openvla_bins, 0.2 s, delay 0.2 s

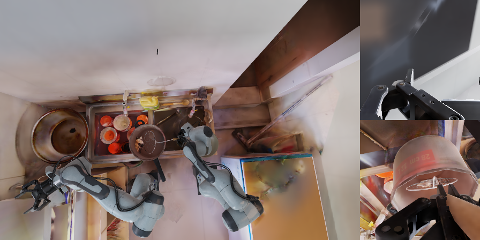R -25 144 1246, -55 23 81, -8 95 -32, 11. L -777 417 814, -74 54 -41, 65 74 -18, 87. Camera 1568, 3 -17 -99

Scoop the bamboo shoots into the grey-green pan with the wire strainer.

119 129 139 128 124 129 0 128 128 128 128 128 128 255
